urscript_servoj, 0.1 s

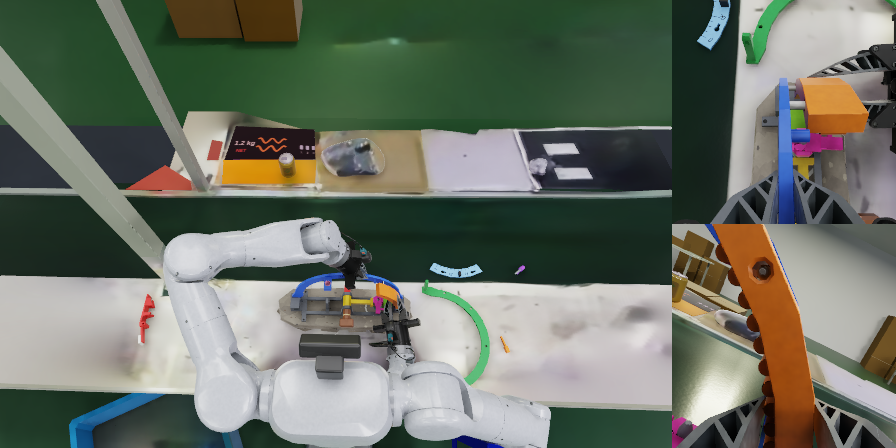R joints -101 -33 29 -117 5 -6 -67, 336 -169 155, 100 4 0, 4 -90 43, 22. L joints -19 -63 27 -102 -81 35 -24, 371 -74 237, 2 -50 -86, -100 -1 -1, 7. Camera -124 -32 1317, 53 4 -85, 3 -100 -2
servoj([-1.7575, -0.5773, 0.5124, -2.0418, 0.0840, -0.0976, -1.1729]) # right
rq_move(187) # right
servoj([-0.3293, -1.0911, 0.4662, -1.7869, -1.4081, 0.6159, -0.4248]) # left
rq_move(233) # left

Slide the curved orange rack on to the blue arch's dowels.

servoj([-1.7473, -0.5830, 0.5174, -2.0354, 0.0923, -0.0958, -1.1630]) # right
rq_move(255) # right
rq_move(255) # left
